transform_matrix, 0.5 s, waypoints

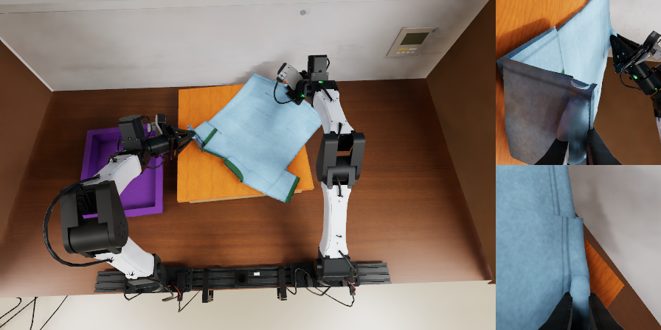R 644 -192 124, 64 35 -68, 71 -61 35, 11. L 426 149 164, 49 -80 -36, 20 -29 93, 12. Camera -33 -29 918, 42 0 -91, -3 -100 -1
right matrix: 0.288 0.708 0.645 0.644 0.707 -0.611 0.355 -0.192 0.646 0.354 -0.677 0.124; gripper: 0.011
left matrix: 0.847 0.205 0.490 0.426 0.531 -0.291 -0.796 0.149 -0.020 0.935 -0.355 0.164; gripper: 0.012

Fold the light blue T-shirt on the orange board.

right matrix: 0.279 0.691 0.667 0.649 0.715 -0.613 0.335 -0.188 0.641 0.384 -0.665 0.124; gripper: 0.000
left matrix: 0.853 0.206 0.480 0.432 0.522 -0.287 -0.803 0.157 -0.028 0.936 -0.352 0.162; gripper: 0.000
